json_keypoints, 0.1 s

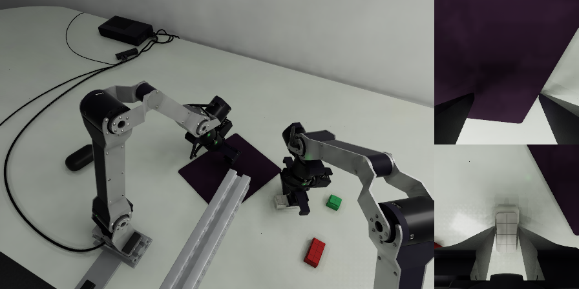R 301 -54 25, -5 4 -100, 84 54 -2, 32. L 375 185 16, 39 -17 -90, 27 96 -6, 88. Camera -106 -38 718, 56 28 -78, 45 -89 0
{"right": {"points": [307.1, -58.7, 144.8, 278.8, -67.6, 25.6, 322.9, -39.7, 24.5]}, "left": {"points": [327.6, 204.6, 124.3, 389.1, 236.5, 12.5, 360.4, 132.8, 19.1]}}

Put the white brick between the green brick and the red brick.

{"right": {"points": [308.4, -58.9, 173.8, 287.5, -62.2, 54.1, 321.0, -40.9, 54.2]}, "left": {"points": [327.2, 202.9, 123.6, 388.0, 234.8, 11.3, 359.7, 131.0, 18.3]}}
